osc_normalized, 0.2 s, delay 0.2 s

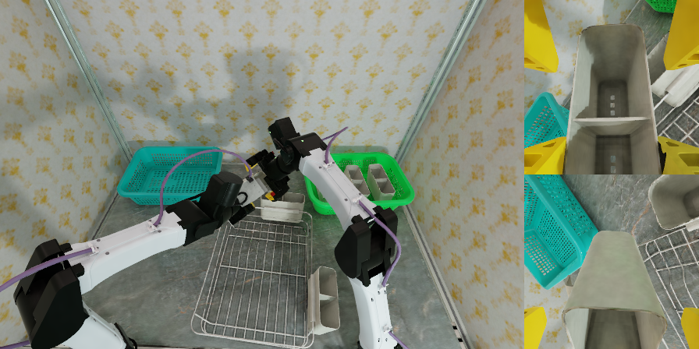R 437 -16 226, 26 52 -81, -56 -60 -57, 90. L 385 33 226, 81 -26 -53, -56 -60 -57, 51. Camera -100 -41 810, 70 2 -72, 3 -100 0

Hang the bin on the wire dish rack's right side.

[0.000, 0.000, 0.000, 0.000, 0.000, 0.000, -0.04, 0.000, 0.000, 0.000, 0.000, 0.000, 0.000, 0.77]
